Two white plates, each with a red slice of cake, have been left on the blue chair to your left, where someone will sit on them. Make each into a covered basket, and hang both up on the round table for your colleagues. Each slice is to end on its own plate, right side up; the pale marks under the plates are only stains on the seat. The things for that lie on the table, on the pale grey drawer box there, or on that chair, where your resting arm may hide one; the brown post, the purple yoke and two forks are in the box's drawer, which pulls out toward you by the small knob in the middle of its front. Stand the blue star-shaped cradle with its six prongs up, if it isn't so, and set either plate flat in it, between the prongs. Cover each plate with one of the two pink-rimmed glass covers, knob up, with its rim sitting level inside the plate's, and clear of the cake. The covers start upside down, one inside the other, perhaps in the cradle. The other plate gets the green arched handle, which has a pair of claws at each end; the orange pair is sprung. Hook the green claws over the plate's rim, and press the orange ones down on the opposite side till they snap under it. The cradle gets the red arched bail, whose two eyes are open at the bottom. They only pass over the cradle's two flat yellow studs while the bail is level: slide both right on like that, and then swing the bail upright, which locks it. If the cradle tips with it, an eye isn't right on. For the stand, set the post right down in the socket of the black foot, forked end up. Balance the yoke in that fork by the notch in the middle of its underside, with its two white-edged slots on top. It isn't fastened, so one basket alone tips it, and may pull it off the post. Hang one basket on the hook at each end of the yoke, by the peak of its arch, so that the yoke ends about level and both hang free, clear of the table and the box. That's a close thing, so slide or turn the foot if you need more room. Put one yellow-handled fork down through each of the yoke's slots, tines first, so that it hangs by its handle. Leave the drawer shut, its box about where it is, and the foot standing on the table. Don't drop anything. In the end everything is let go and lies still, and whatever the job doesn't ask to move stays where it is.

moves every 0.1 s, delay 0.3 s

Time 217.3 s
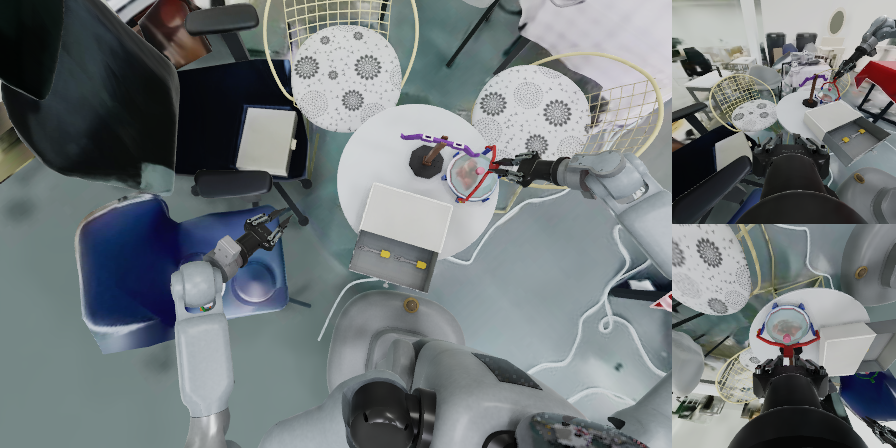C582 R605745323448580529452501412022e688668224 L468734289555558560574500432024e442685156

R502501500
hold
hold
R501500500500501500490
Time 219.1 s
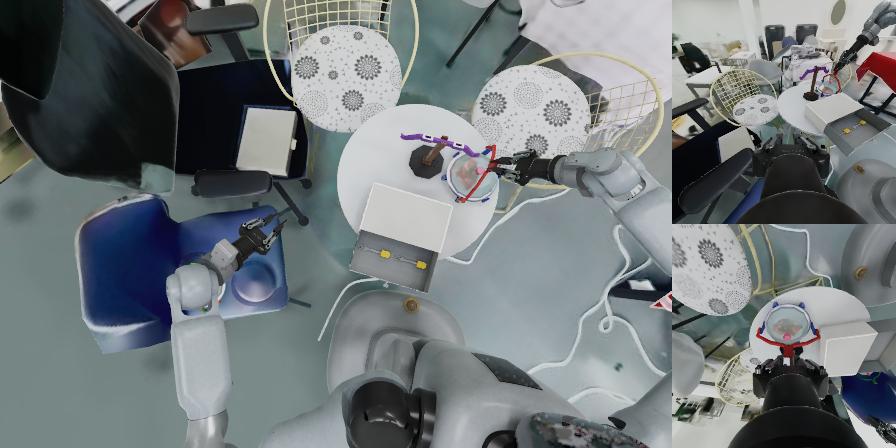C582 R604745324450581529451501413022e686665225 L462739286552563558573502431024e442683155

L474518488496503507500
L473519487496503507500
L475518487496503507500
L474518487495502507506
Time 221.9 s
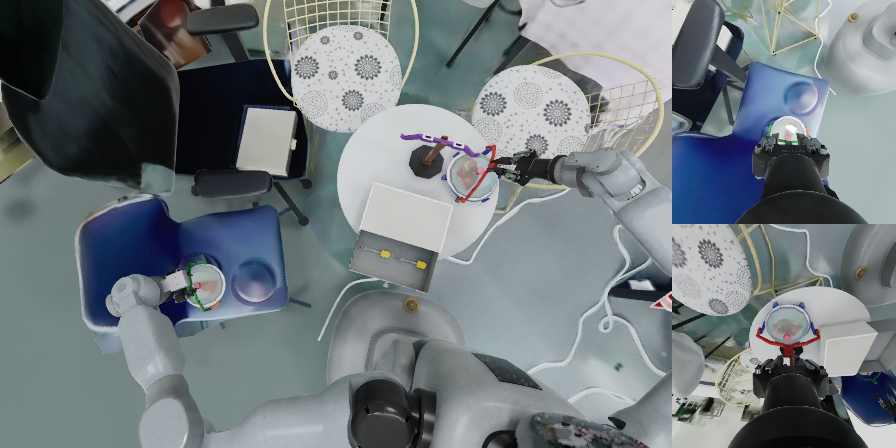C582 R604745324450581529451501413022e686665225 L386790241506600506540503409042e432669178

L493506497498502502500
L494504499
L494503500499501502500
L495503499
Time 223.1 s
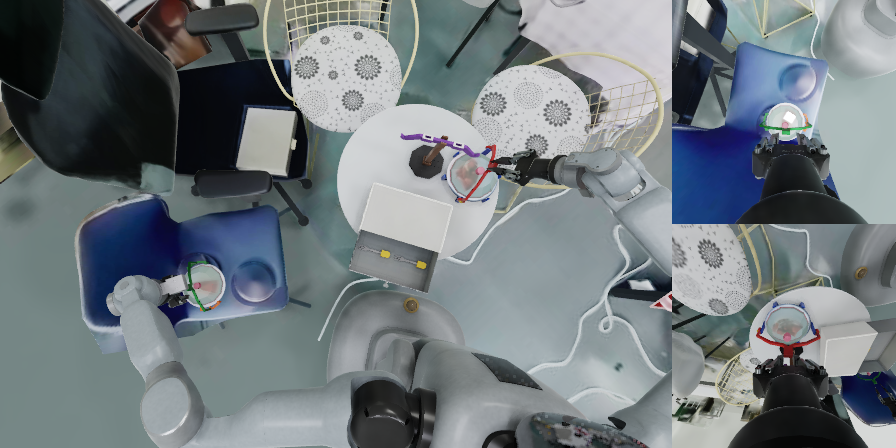C582 R604745324450581529451501413022e686665225 L378797236499600500536501407042e431669184

L501499504
L501499504
L501499503
hold
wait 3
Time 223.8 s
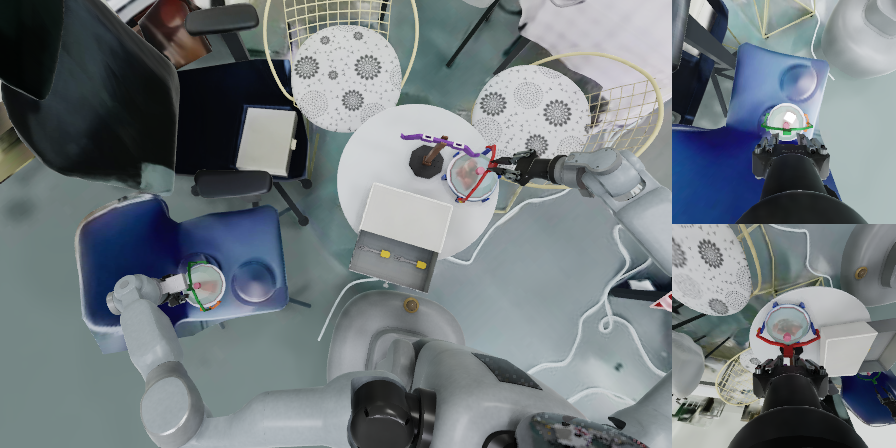C582 R604745324450581529451501413022e686665225 L378797237499600501535501406042e431669185

L499508499
L498514500
L497514499
L497511498499500500500
L498509498
L498507500
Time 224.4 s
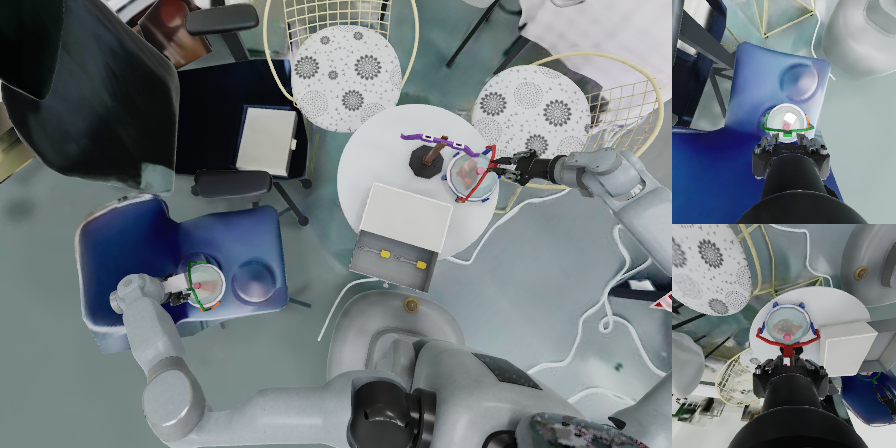C582 R604745324450581529451501413022e686665225 L378800237499600501535501406042e431670187

L498506500
L498506500
L498506499
L499506498
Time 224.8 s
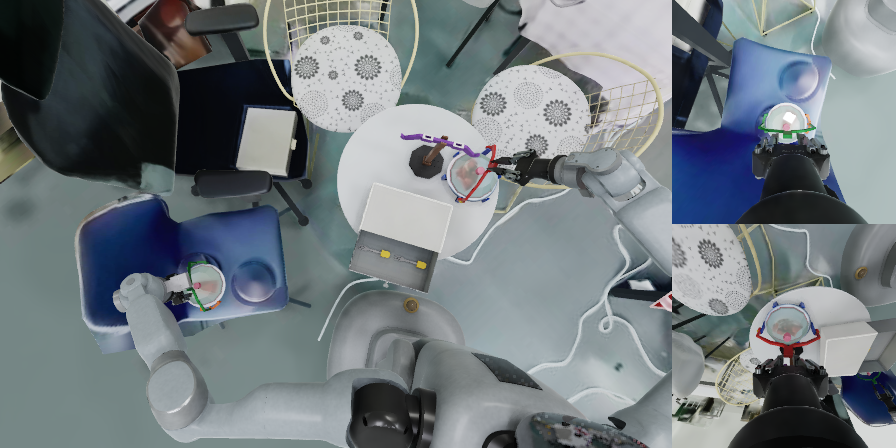C582 R604745324450581529451501413022e686665225 L378804237499600500535500406042e431673190

L500505497
L500503498500500499460
L500502499500500499460
L499501497500500500469
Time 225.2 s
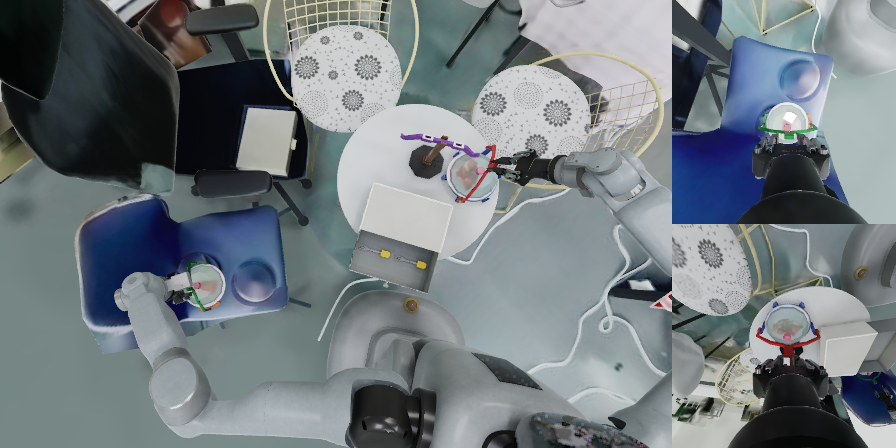C582 R604745324450581529451501413022e686665225 L377806237499600500535500406042e431675191

L500501497500500500479
L500501498500500500479
L501501499500500500479
L501501499
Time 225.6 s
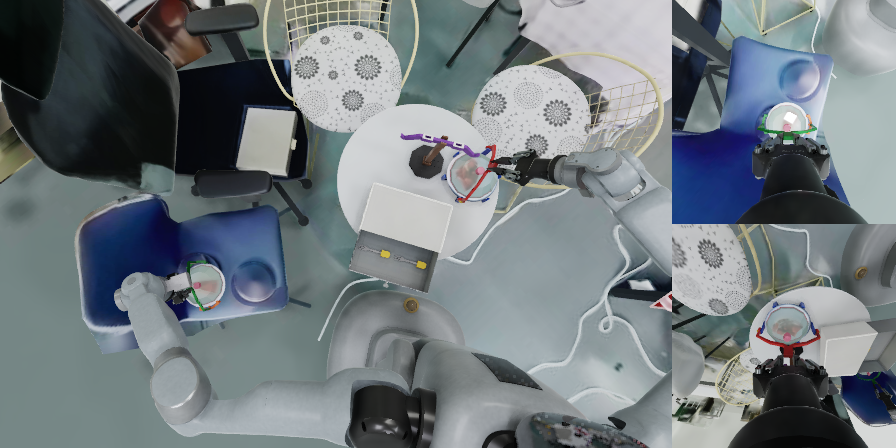C582 R604745324450581529451501413022e686665225 L377806237499600500534500406022e431675191

hold
hold
hold
hold
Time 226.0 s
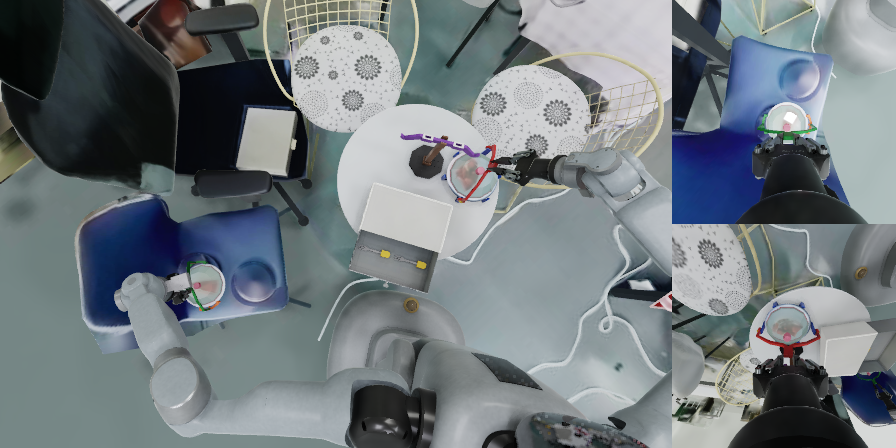C582 R604745324450581529451501413022e686665226 L377806237499600500534500406022e431675191

hold
R497498502498500497490 L500494499
R494496503496500493490 L500486499
R493491504496499493490 L499481502
R494488504497499495490e486473515 L500480506
R497488505e491473509 L501488506
R500487505 L500496504
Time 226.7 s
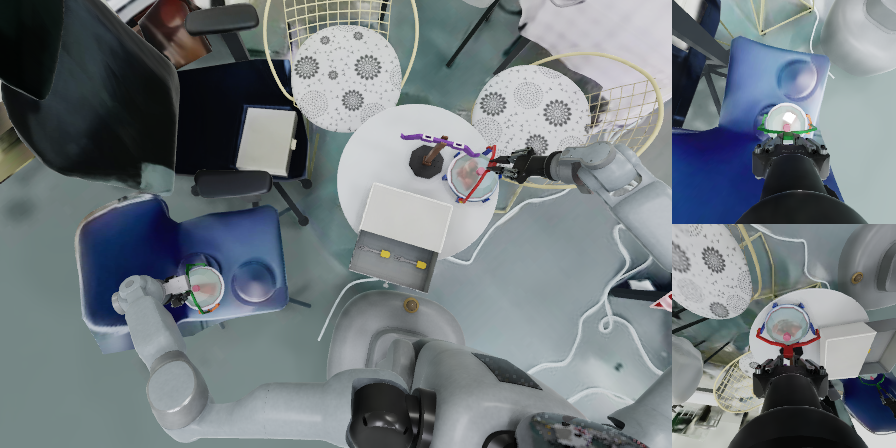C582 R603745324455585525451500413022e684663229 L377803235500600499535500406022e431672190

R501490503
R499492502
R498491501e496479501
R498490501e495475501
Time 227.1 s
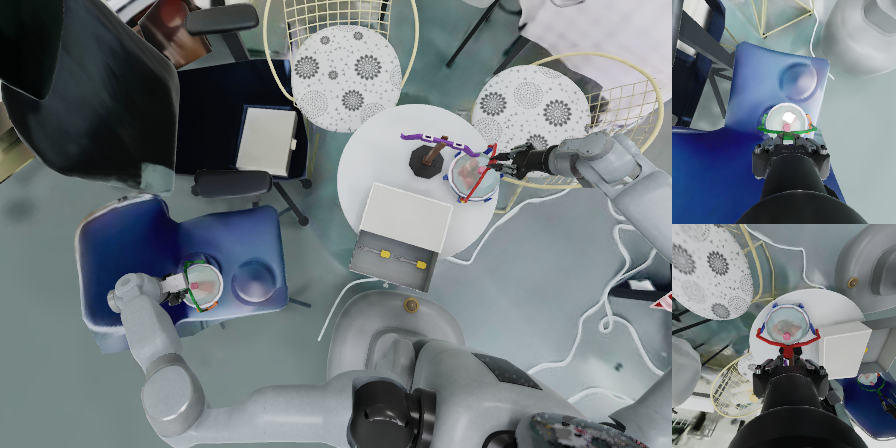C582 R602741325458588523451500413022e680655232 L377799237500600500534500406022e430669189

R500491503
R499495502
R498498501
R498497502
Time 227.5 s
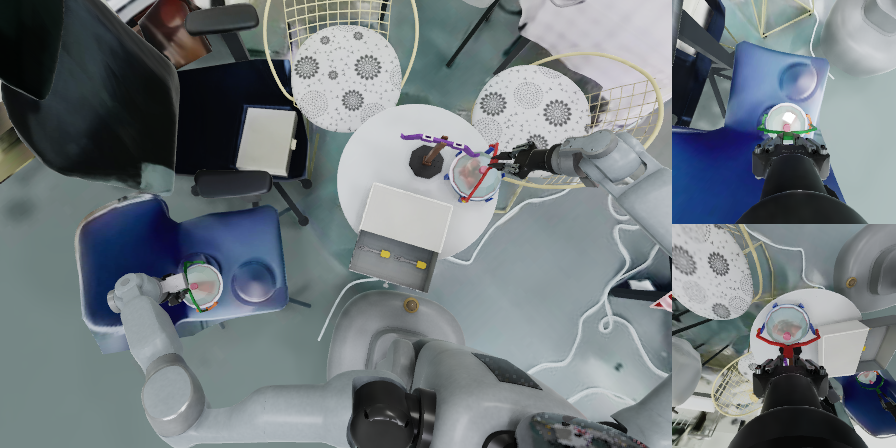C582 R602739325458588523451499413022e680650233 L377799237499600500534500406022e430669189

R498498502
R498498501
R499498501
R499498502
R499498501
R499498501
R499498501
R499498501
R499498501
R499498501
R499498501
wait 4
L511496510500501500490
L521493520500503500490
L525493525501504499490
Re495485501 L526492524501504499490
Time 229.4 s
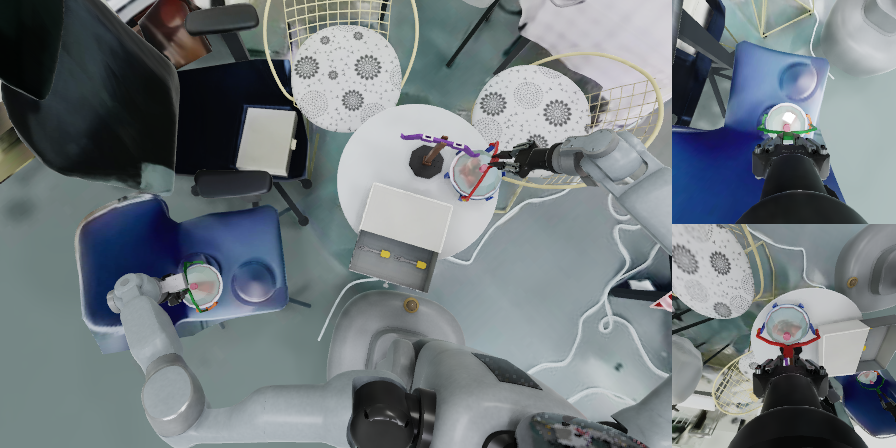C582 R602738325458587524452500413022e679649233 L377799237499600500534500406022e430669189

Re494481502 L526491523500504500490
R504501501 L525492523501504499490
R503502500 L526491522501505499490
R502502499 L526490521500505500490
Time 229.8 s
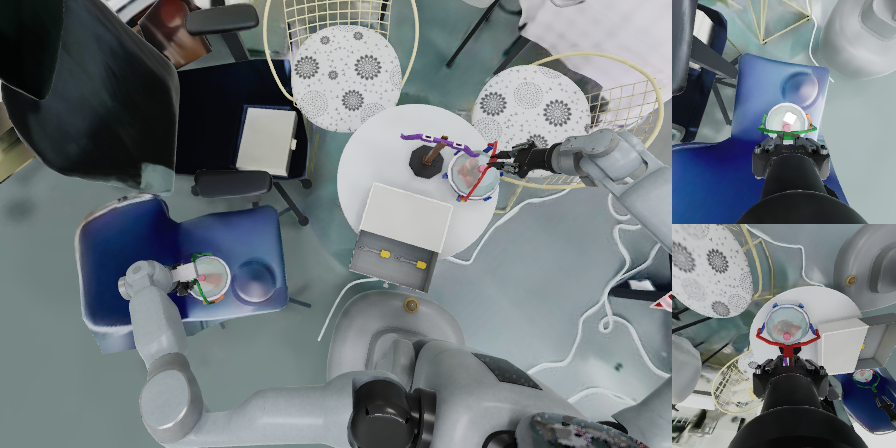C582 R601738325457587523452499412022e678646233 L386795246499600500530500405022e430667188

R501502500e495486501 L526491521500504500490
Re493483502 L525490520500504500490
R503501500 L527488522501505500490
R504501500 L526489522501504500490
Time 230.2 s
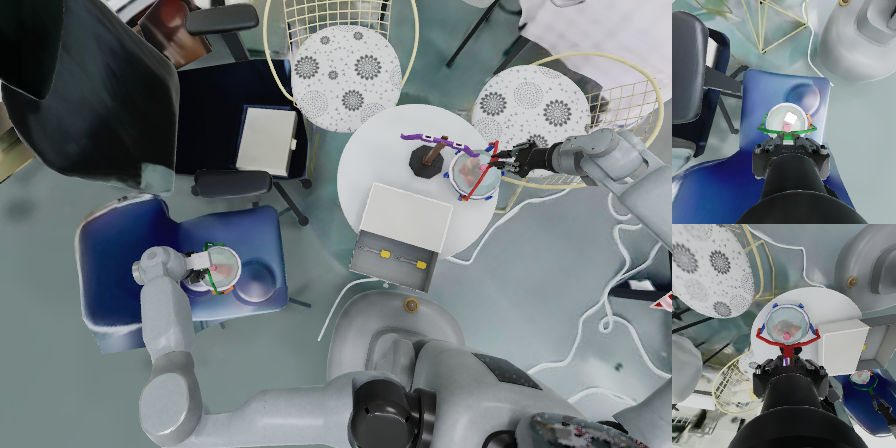C582 R601738325457587524452500413022e677644233 L396792254500600500525500403022e430667187

R502502500 L527489520500504500490
R502502499e495490501 L528487520500505500490
R502501499e494487501 L527488521501505500490
R503501500 L527488520501504500490
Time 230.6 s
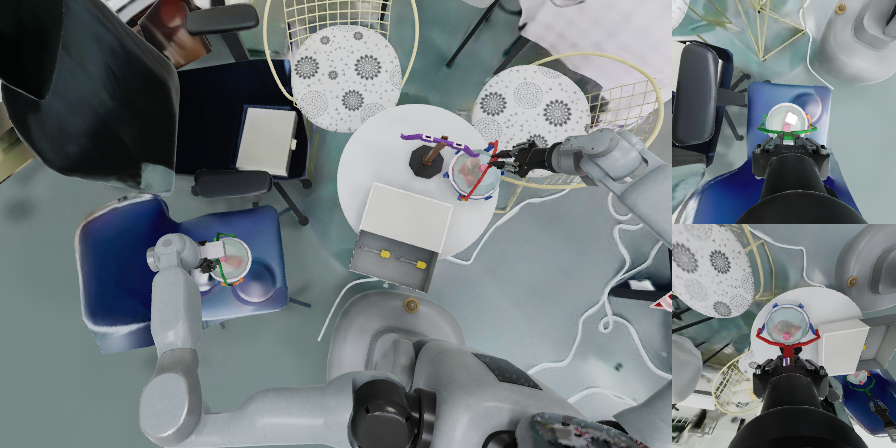C582 R601738325457587524452500412022e675639234 L406788261499600500520500402022e430666188

R502501500 L528486520501504500490
R501502500 L527486520501505500490
R501502500 L527486520501505500490
R501502500e495490501 L529486519500505500490
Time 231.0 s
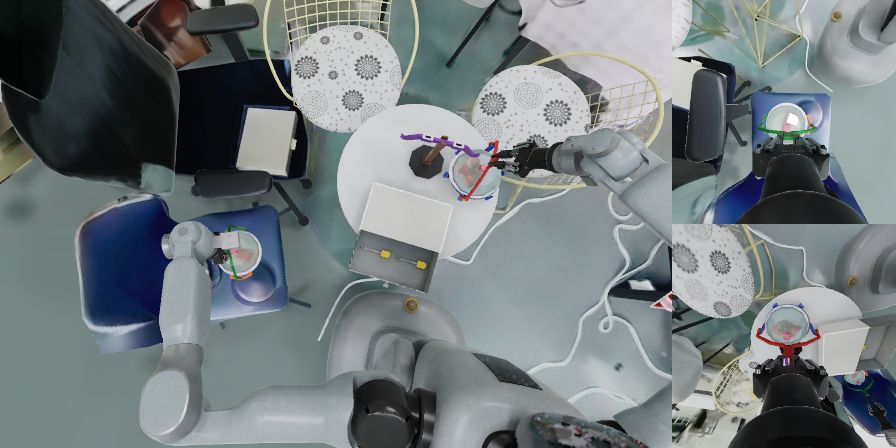C582 R601738325457587524452500412022e674637234 L416783267499600499515499401022e430666190

R502502499e494489501 L527486519501505500490
R504501500 L527486519501504500490
R503501500 L528485518500504500490
R501501500 L528485518501505499490
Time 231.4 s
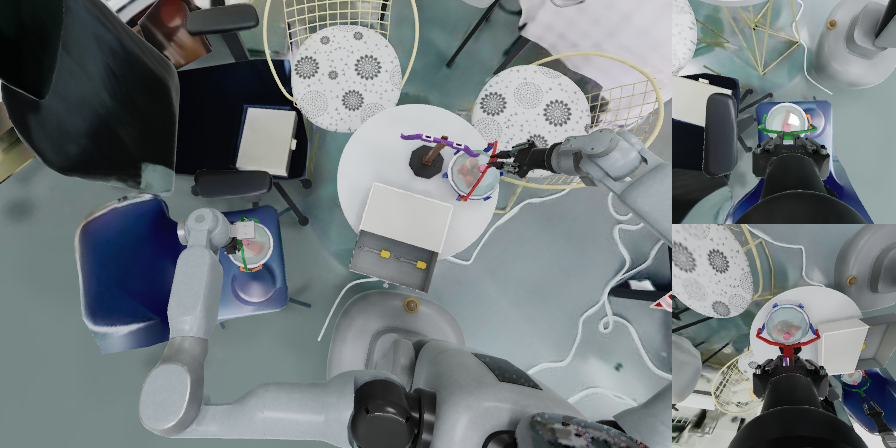C582 R601738325457587523452500412022e673635235 L426778274499600499509499400022e430665193

R501501500 L528485518501505499490
R502501500e496493500 L528485517500504500490
R502501500e495492500 L527485518501504500490
R503501500 L527484518501504500490
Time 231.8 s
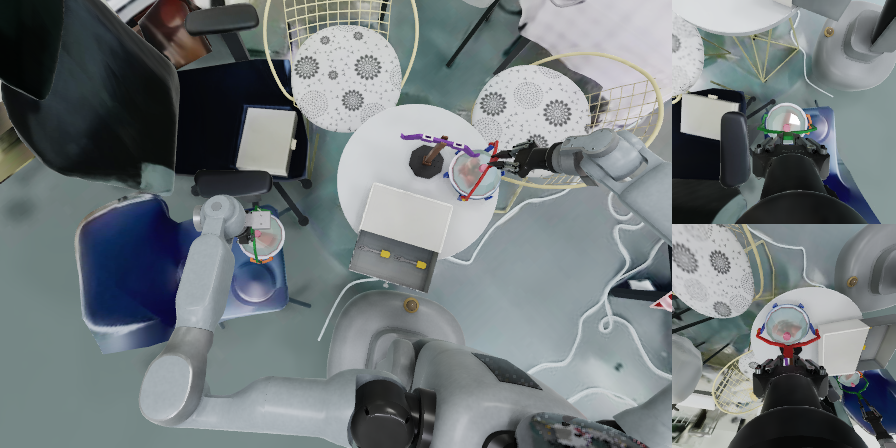C582 R601738325457587524452500412022e672634235 L435773280500600500504500400022e430664197

R502502500 L528484517500504500490
R502502500 L527484518501505500490
R501502499 L524484519501504500490
R501502499 L525484521501503500490
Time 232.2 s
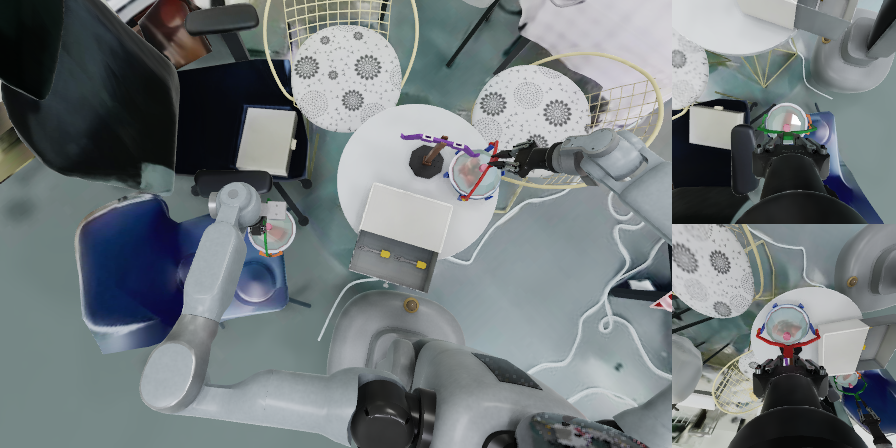C582 R601738325457587524452500412022e671632235 L447767286499600499499499400022e431663204

R502502499e496494500 L523484522501504500490
R502502499e496493501 L521483521501503500490
R502501500 L521483523501502500490
R502501500 L519483523501503500490
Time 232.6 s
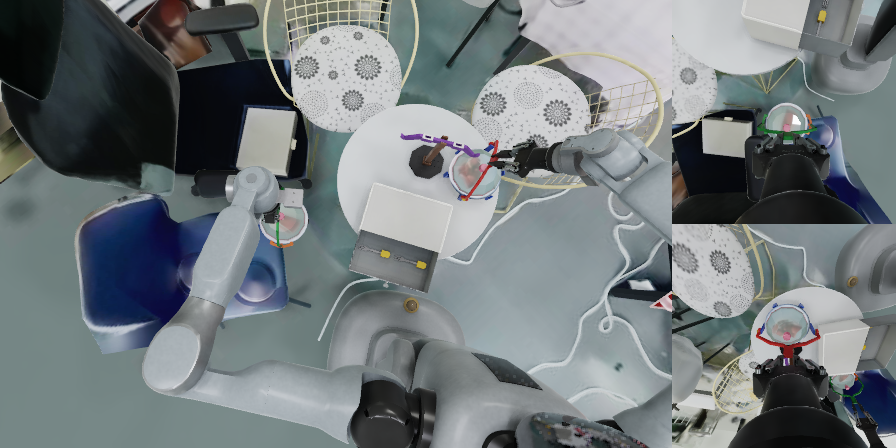C582 R601738325457587524452500412022e671632235 L457761294500600499494499400022e432660212

R502501500 L519483523
R502502500 L521483524501502501490
R502502500 L520483523501503501490
R502501500 L521483521e512482523
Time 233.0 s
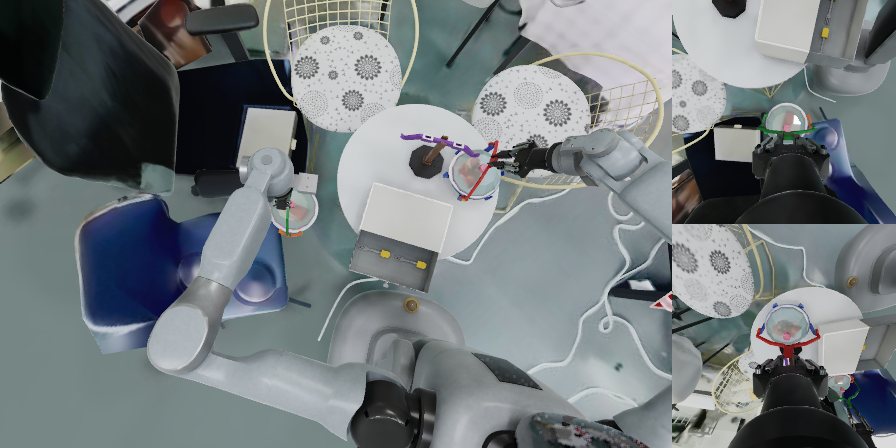C582 R601738325457587524452500412022e670630235 L465755302500600499490499400022e435656221

R502501500 L522483523501502500490e514479524
R502502500 L519485522
R502502500 L519488520501502500490
R502501500e497495500 L523487522
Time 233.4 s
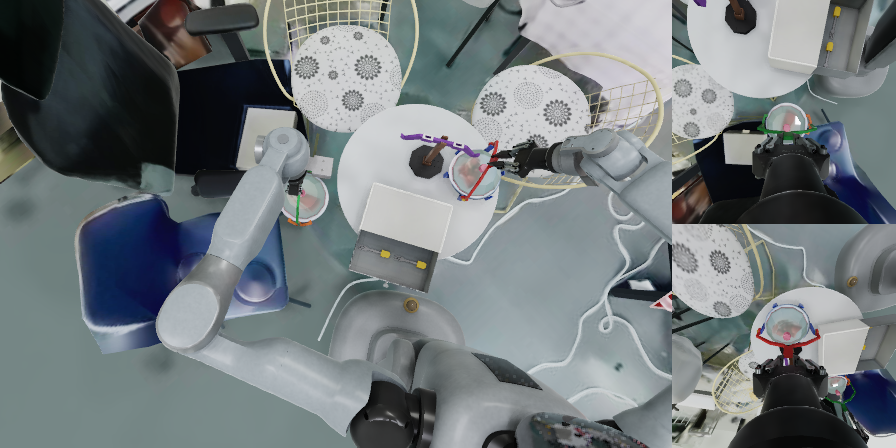C582 R601738325457587524452500412022e670630235 L474749310499600499487499401022e440651231

R502501500e496494500 L523488521500502500490
R502501500 L524490520500503500490e521483524
R502502500 L526493521e523482524
R502502500 L523492520501502501490
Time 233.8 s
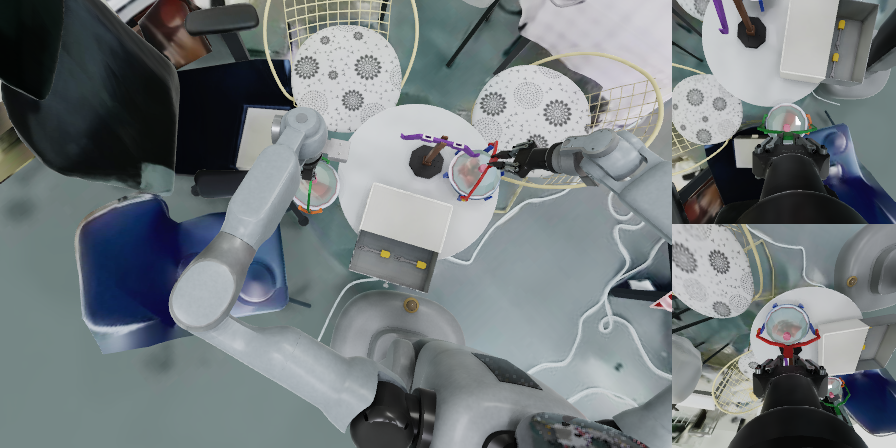C582 R601738325457587524452500412022e669630235 L483744318500600500485500401022e446646240

R502502500 L523493520
R502502500 L526495521501502500490
L526494520
L526494520501502500490e527488520
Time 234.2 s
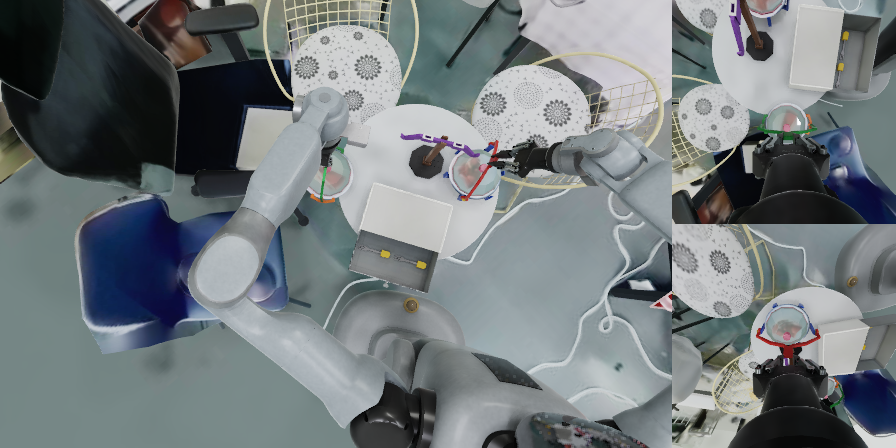C582 R601738325457587524452500412022e669629235 L493741326499600500482499402022e455641249

L528495520e531487521
L525494519501502501490
L525495518
L529496517500501501490
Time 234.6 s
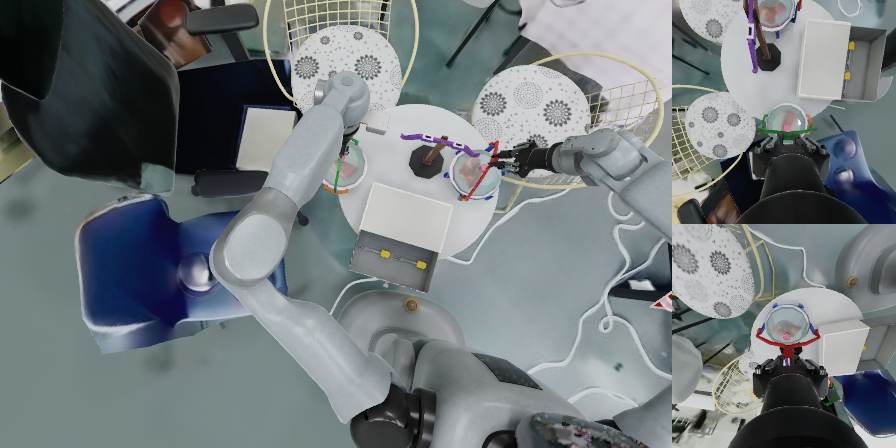C582 R602738325457587524452500413022e669629235 L504739333500600499479499402022e464638257

L529495515
R501497502501495500490 L530494513501501500490
R502494503501490499490 L529495511e526493511
R504493505501490499490 L529496509500502499490e527492510
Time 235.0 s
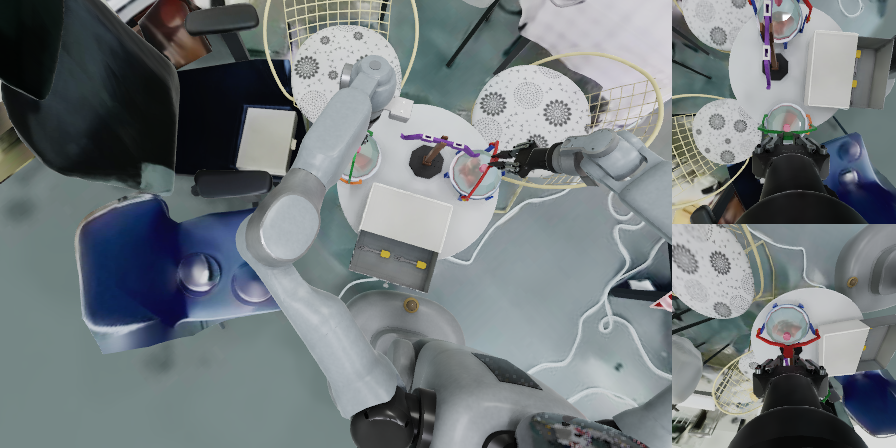C582 R602738325457587524452500413022e668629236 L515738340499600500477499403022e475636265

R503495504501495500490 L516496508
R500496505500496500490 L510496507
R497497504499494500490 L513497506
R497497506500495500490 L516498504
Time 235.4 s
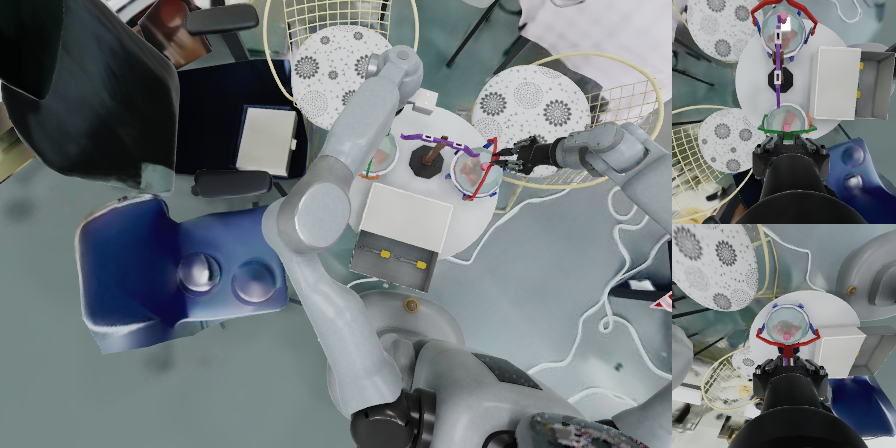C582 R602736326455587520462501407022e667629237 L527737343500600499475499403022e485635269

R498498505500497500490 L513498504
R498498503500497500490 L510498503e512493502
R498498502500497500490 L509498502e512492501
R499498502 L506497504
